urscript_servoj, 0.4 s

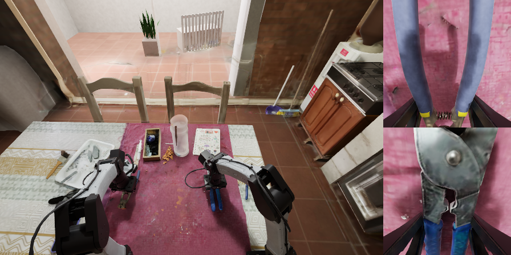R joints 33 116 79 -55 0 27, 304 -89 16, -3 -1 -100, 9 -100 1, 51. L joints 9 95 64 -56 0 18, 297 332 69, 6 2 -100, -15 -99 -3, 54. Camera -47 29 855, 68 -2 -73, -4 -100 -1
servoj([0.5704, 2.0265, 1.3828, -0.9588, -0.0038, 0.4793]) # right
rq_move(122) # right
servoj([0.1567, 1.6600, 1.1232, -0.9693, -0.0047, 0.3156]) # left
rq_move(115) # left

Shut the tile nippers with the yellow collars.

servoj([0.5693, 2.0431, 1.3902, -0.9574, -0.0039, 0.4887]) # right
rq_move(215) # right
servoj([0.1035, 1.6243, 1.1144, -0.9818, -0.0072, 0.3161]) # left
rq_move(220) # left
